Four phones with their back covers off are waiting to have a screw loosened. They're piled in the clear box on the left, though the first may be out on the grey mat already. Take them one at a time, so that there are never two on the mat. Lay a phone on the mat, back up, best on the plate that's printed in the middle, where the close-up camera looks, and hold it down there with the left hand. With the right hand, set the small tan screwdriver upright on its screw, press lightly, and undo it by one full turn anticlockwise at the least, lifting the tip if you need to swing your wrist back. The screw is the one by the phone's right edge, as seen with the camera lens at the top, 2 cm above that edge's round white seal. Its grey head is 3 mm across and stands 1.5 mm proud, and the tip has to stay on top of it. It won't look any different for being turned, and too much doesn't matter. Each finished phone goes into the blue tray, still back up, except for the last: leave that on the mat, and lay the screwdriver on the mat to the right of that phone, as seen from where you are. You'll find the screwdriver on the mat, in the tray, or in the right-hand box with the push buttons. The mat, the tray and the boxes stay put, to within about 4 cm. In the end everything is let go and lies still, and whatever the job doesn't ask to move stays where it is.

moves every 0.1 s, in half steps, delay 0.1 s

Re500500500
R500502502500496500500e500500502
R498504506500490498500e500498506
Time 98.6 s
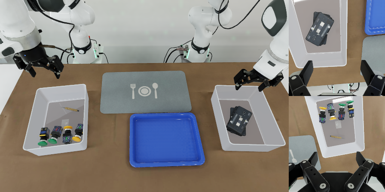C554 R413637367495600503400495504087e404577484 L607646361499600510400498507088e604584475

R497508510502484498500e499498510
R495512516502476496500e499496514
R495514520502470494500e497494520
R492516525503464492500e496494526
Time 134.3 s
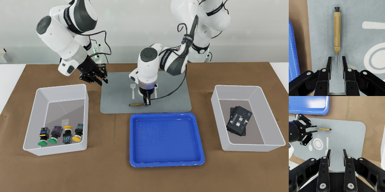C554 R459672390542591504410542491030e405575498 L509711387500600500490500600022e571593474

hold
hold
L500506500
L500508498
L500512498
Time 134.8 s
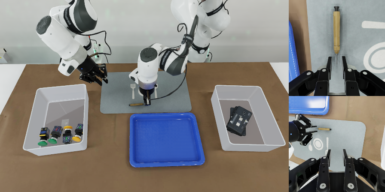C554 R459672390542591504410542491030e405575498 L509712388501600501490499600022e571593474

L498514498
L498516498
L498514496
L496510496
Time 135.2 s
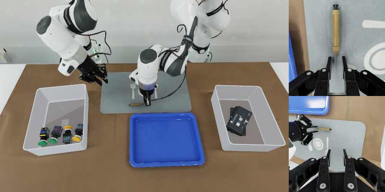C554 R459672390542591504410542491030e405575498 L509713388501600501490499600022e571593474

L496510496
L496510496
L496510496
L496510496
L496510496
L496510496
L496510496
L496510496
L496510496
L496510496
L496510496
L496510496
L496504496
L496498496
L496498496
L496498496
L496498496498500502478
L496498496498500502478
L496498498498500502480
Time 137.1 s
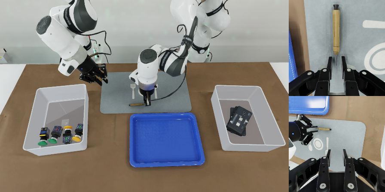C554 R459672390542591504410542491030e405575498 L509713387501600501490499600012e570593474

hold
hold
hold
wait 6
L502498504
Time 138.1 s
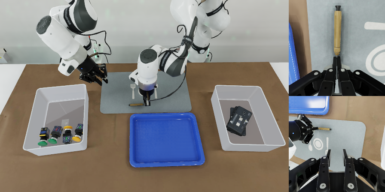C554 R459672390542591504410542491030e405575498 L508713387500600500490500600003e570593474

L504498506
L504498506
L504498506
L504498506
L504498504
L502498504
L502498504
L502498504
L502498504
L502498504
L502476504
L502454504
L506412498500500506497
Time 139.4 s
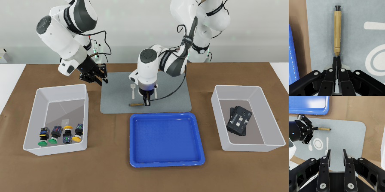C554 R459672390542591504410542491030e405575498 L509712388501600501490499600003e572592475

L509376493499500514497
L519366481496500530497
L532372476497500544497
L536406479497502544497
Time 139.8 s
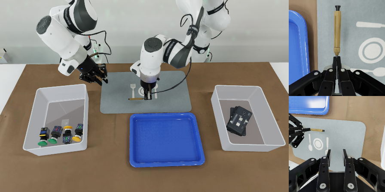C554 R459672390542591504410542491030e405575498 L509694386491600499489500599003e578587479

L538440481495502538497
L521470488494500524497
L502490494495502514497
L492498495497502508497
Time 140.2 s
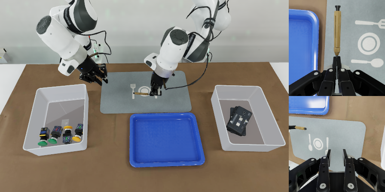C554 R459672390542591504410542491030e405575498 L515687385478597499489499599003e585583483

L486500493497502508497
L489498489497502508497
L491496487495502508497
L495498490498502506497
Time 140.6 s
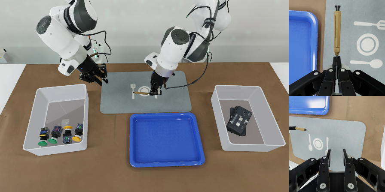C554 R459672390542591504410542491030e405575498 L514687385476597498490499599003e586583484

L499500492
L500500494
L500502496
hold
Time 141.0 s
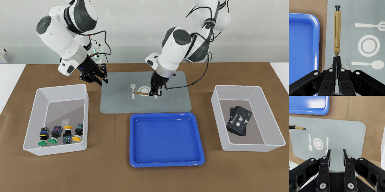C554 R459672390542591504410542491030e405575498 L514687384474597498490499600003e586583484

hold
hold
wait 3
L496502500e498500498
L492502503502502506497e500500498
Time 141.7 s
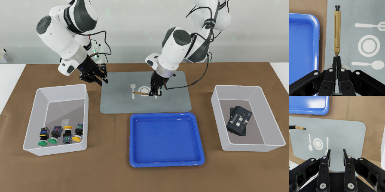C554 R459672390542591504410542491030e405575498 L514687384474597498490499600003e586583483

L485504509505504514497e502500498
L481506515506506523497e504500498
L481508519508506529497e508498499
L478506520505506534497e510498501
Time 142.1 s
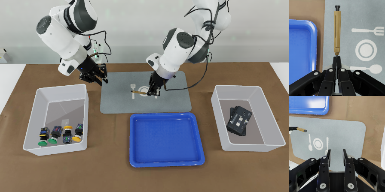C554 R459672390542591504410542491030e405575498 L510687386464593502493495600003e586583483

L476504520503506540497e512496501
L477500518501504542497e514496503
L479496514499502544497e514496503
L483490509495498542497e516494505
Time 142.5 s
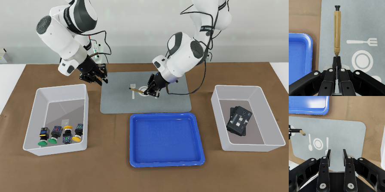C554 R459672390542591504410542491030e405575498 L506688387443582504496492600003e587583482

L488488503491496539497e516494507
L492486499489492535497e515494509
L496484500488492531497e515492511
L500482500488492527497e513492511
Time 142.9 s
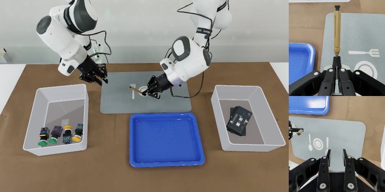C554 R459672390542591504410542491030e405575498 L504688386429571499494495600003e588583481

L502482502490494521497e513492513
L502480504493496514497e511492515
L501480508495498508497e509492515
L499480512
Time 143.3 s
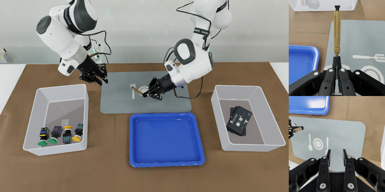C554 R459672390542591504410542491030e405575498 L505688384423563492490499599003e589583481

L497480514
L497480514
L497480514
L499482514
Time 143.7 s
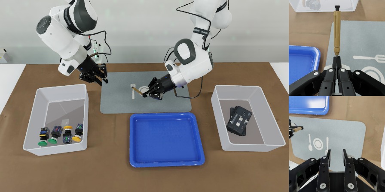C554 R459672390542591504410542491030e405575498 L504687384422562492489500599003e589583482

L501486512
L501494508
hold
hold
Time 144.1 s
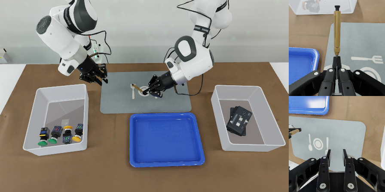C554 R459672390542591504410542491030e405575498 L505685386422562491489500599003e590582483

L498504498
L496502498
L496502496
L496502496
L496502496
L496502496
L498502496
L498502494
R521492494502500494506 L498502494
R541482489503500490506 L498502494
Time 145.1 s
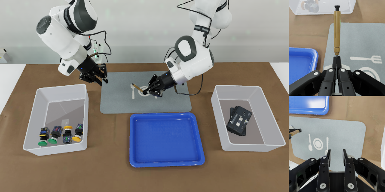C554 R459672390542591504410542491030e405575498 L505685386422562492490500599003e590582484

R586462476504500478506 L498502494
R625444463505502464500 L498500494
R640440456507502460500 L498500496
R636448452509500463500
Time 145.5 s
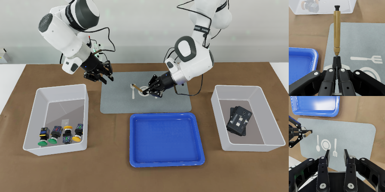C554 R470665389551586503415551491036e406575497 L504686386422562492490500599003e590582483

R608466454508498469500
R585478460508498475500
R557490468507498482500
R538494477505498486500
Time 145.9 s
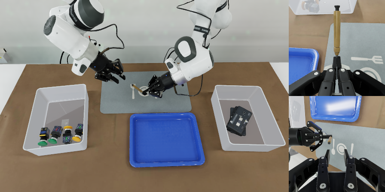C554 R482661385559580504420559492036e407576493 L504686385422562492490500599003e590582483

R529494484505498488500
R525494488505498488500
R525494488505498490500
R523496488505498490500
